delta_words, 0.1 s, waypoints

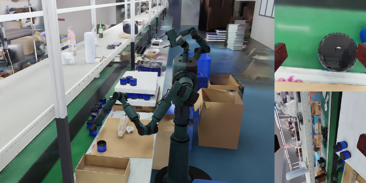R 220 380 2308, -91 40 12, 40 92 -7, 86. L -301 829 1592, -60 80 4, 7 0 100, 76. Camera 897, 0 34 94, 100 0 0

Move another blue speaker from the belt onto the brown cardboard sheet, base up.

R right 0 L left 6 up 2 away 23 cw 3 tipleft 1 open 1
